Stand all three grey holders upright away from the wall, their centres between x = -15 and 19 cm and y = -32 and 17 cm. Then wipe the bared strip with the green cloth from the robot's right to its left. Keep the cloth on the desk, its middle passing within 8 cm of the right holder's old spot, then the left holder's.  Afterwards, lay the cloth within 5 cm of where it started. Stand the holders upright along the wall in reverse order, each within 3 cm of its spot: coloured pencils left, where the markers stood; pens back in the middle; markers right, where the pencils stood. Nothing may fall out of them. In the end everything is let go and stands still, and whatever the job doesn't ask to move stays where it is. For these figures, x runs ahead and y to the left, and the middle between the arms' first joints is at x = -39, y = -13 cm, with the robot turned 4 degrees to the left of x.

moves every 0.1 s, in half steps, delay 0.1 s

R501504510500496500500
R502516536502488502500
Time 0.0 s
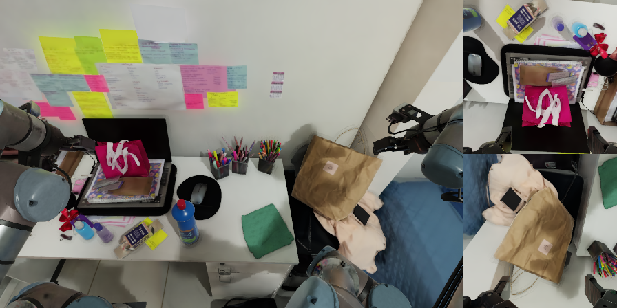C549 R619634374499588547400500499087 L393630367497587550400501493087

R500538576504474502500
R493566622506458504500
R480600665508442506500
R456638700510428509500
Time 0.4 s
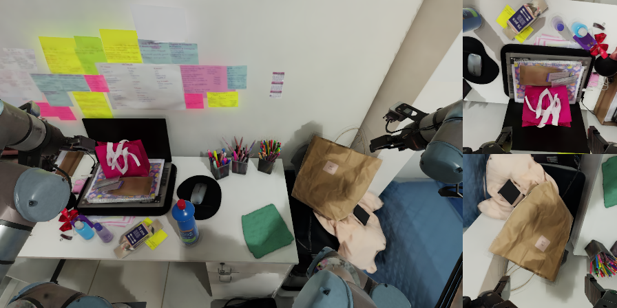C549 R619638382494588548401499490087 L393630367497587550400501493087

R458618662510440509500
R432648674512432509500
R400678676513426511500
R414648639512440509500
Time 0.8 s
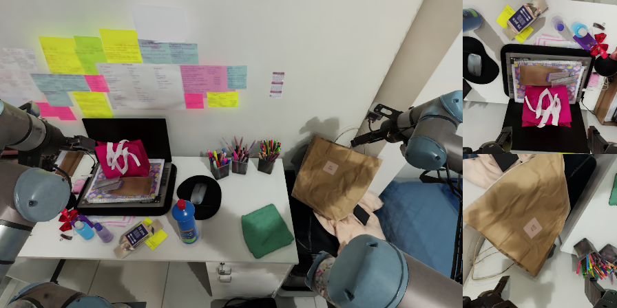C549 R614653403478585547407496463087 L393630367497587550400501493087

R380682641513432511500
R350710631517426513500
R372672599513442511500
R345696587515436511500
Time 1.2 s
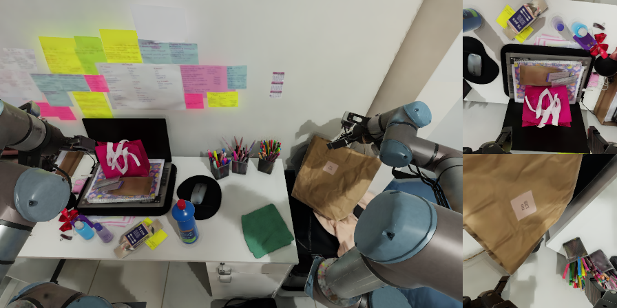C549 R601674421461581543422495438087 L393630367497587550400501493087

R328706566517436513500
R359664546513448511500
R348672529515448511500
R351664511513452511500
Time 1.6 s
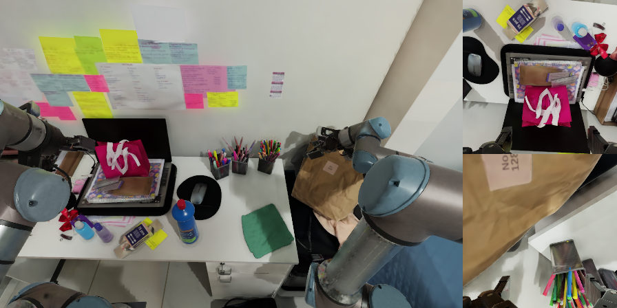C549 R583697431447576537440497420087 L393630367497587550400501493087

R360652500513456511500
R386624495512464509500
R422584493508476506500
R452550493504486504500
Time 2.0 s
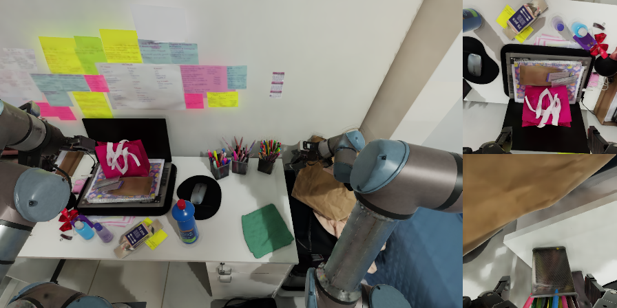C549 R567714432438572530455499410087 L393630367497587550400501493087

R474526496502492502500
R488514497
R494508500
R498504500
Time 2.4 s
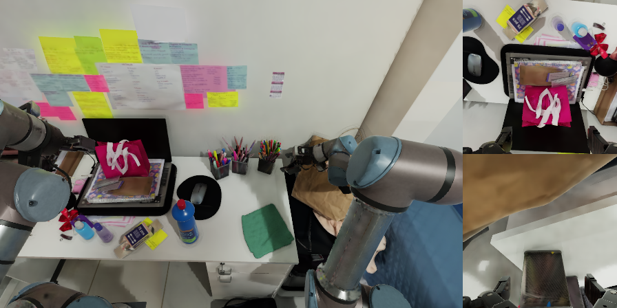C549 R563719431436571528460500409087 L393630367497587550400501493087

hold
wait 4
R475510515
R426534540
R399548552
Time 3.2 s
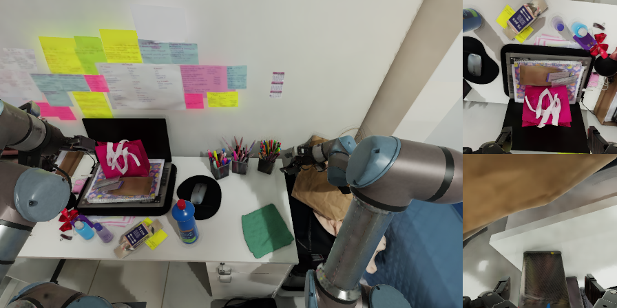C549 R562719431435571528460500408087 L393630367497587550400501493087

R411544545
R434532532
R463520518
R481510509
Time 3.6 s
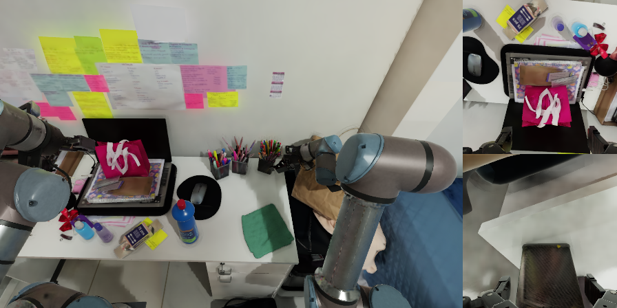C549 R552724437435571528460500408087 L393630367497587550400501493087

R492506504
R496502502
hold
hold
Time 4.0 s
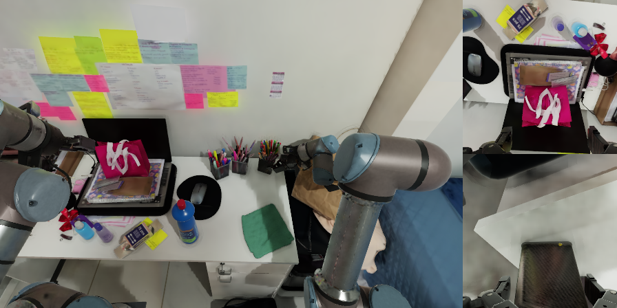C549 R550726438435571528460500408087 L393630367497587550400501493087

hold
hold
hold
R502500498500500500460
R502500498500500500460
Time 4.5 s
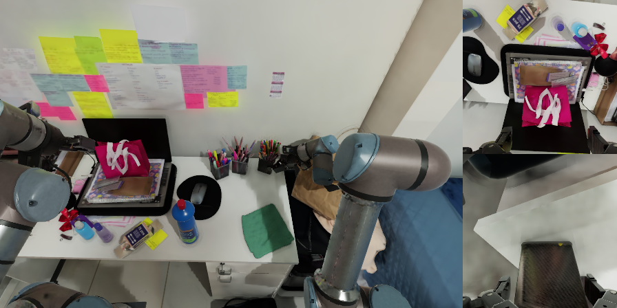C549 R549726438435571528460500408087 L393630367497587550400501493087

R502500498500500500460
hold
R500488500500500500460
R500476500500500500460
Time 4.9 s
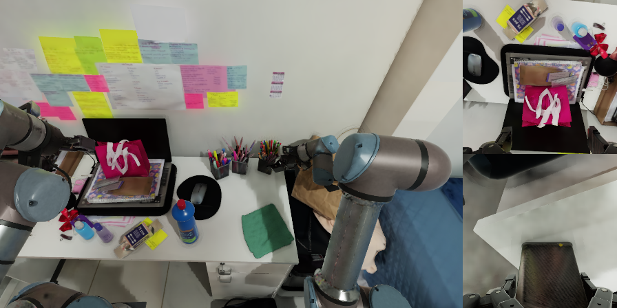C549 R550726438435571528460500408076 L393630367497587550400501493087

R500470500500500500460
R500472502
R500480502
R500486504
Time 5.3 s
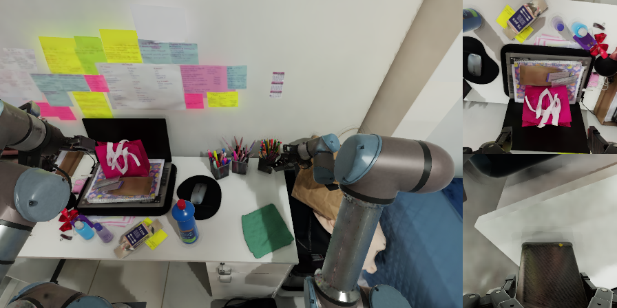C549 R550723437435571528460499408076 L393630367497587550400501493087

R500492504
R500494504
R500496504
R500496502
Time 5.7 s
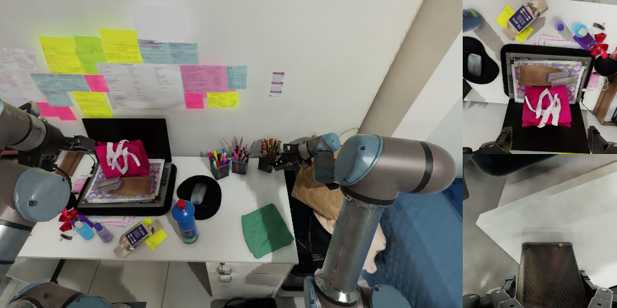C549 R550722437435571528460499408076 L393630367497587550400501493087

hold
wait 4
R498496494
R497486478498508498490
R495470454496518494490
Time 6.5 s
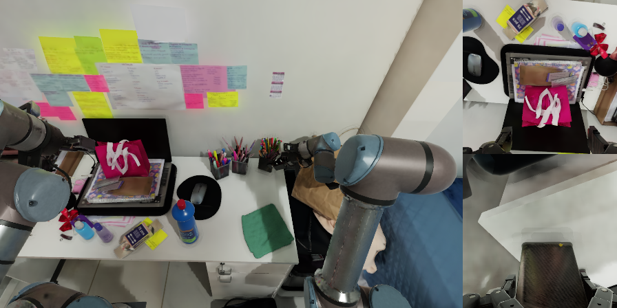C549 R550721437435571528460500408076 L393630367497587550400501493087

R494452424494530492490
R494436393495542490490
R496424366496552492490
R501418344498560494490
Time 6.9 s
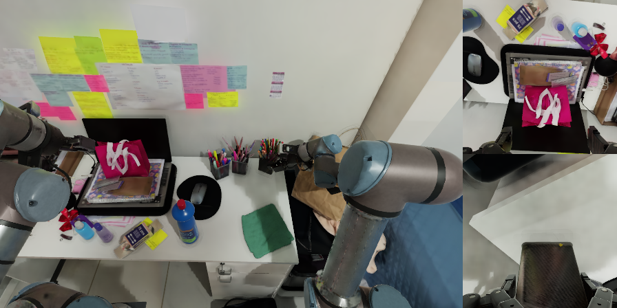C549 R549716430441574533450500413076 L393630367497587550400501493087

R506418330500566496490
R510424324504568500490
R514434329506568504490
R517446341508562506490
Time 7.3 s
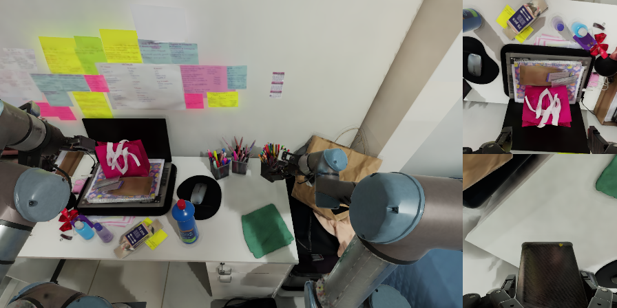C549 R550706411453575547429501429076 L393630367497587550400501493087

R518458365508554508490
R516472397508540508490
R510484432506526506490
R506492460504516504490
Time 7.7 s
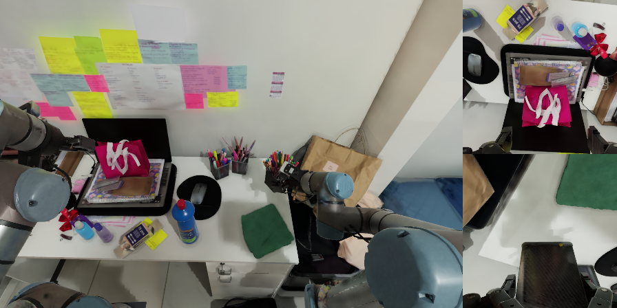C549 R552700394464572559415501447076 L393630367497587550400501493087

R503496478502508502490
R501500488
R500500494
hold
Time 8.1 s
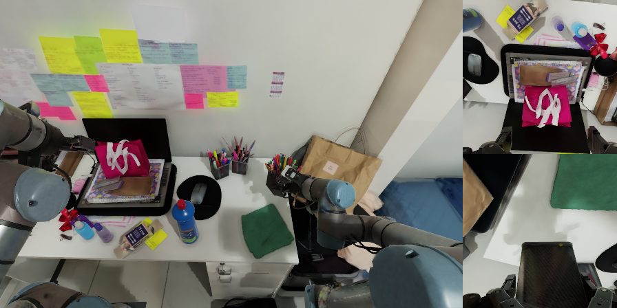C549 R552699391466571562413500451076 L393630367497587550400501493087

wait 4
R494504500
R478512493496502500490
R453524485492502498490
R421540473488504497490
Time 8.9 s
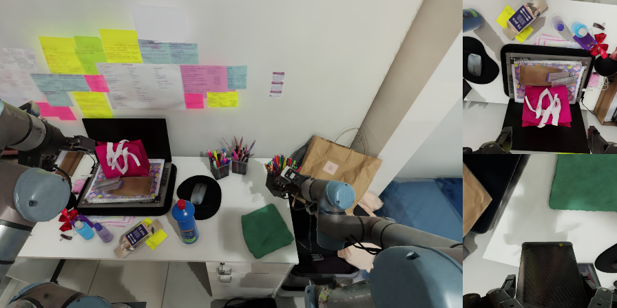C549 R551700390466571562412500452076 L393630367497587550400501493087

R390552460484506495490
R363564442484510495490
R340574423486512493490
R323578403490514493490
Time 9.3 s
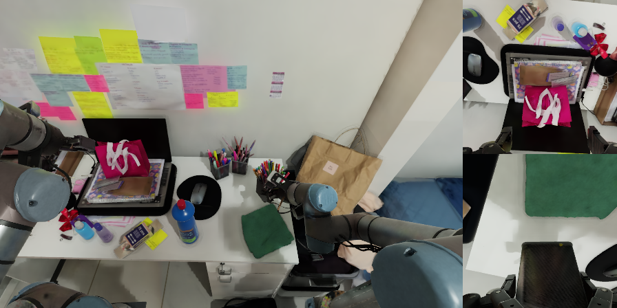C549 R539706385469575558411498454076 L393630367497587550400501493087

R315578383496514494490
R312576365502514494490
R319570349508514498490
R331564340512512501490
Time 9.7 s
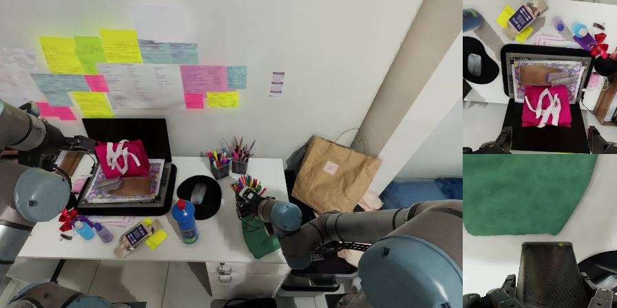C549 R518715372474578557409500459076 L393630367497587550400501493087

R349556339514512505490
R373546346516510507490
R400536366514508509490
R428526398512504507490
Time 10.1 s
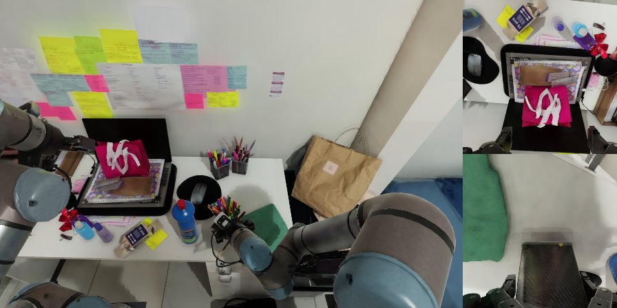C549 R499722353477574562407501464076 L393630367497587550400501493087

R454516433508502504490
R474510460506502502490
R487506481
R494502492
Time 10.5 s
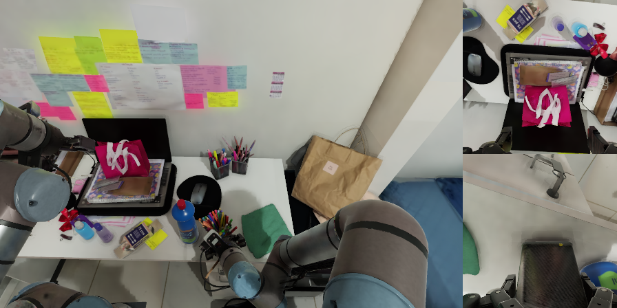C549 R492724343476571566406500465076 L393630367497587550400501493087

R496502498
hold
hold
hold
